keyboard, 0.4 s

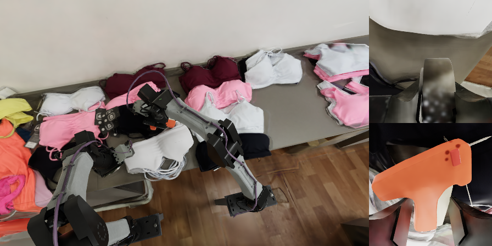R -107 735 361, -30 93 21, 19 -16 97, 51. L -321 762 140, 17 98 12, 54 1 -84, 23. Camera 802, 0 90 43, 100 0 0

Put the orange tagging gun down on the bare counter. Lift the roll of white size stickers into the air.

R> d28 r43 s1 e4 x40 L> d4 r45 w1 i1 e1 x23
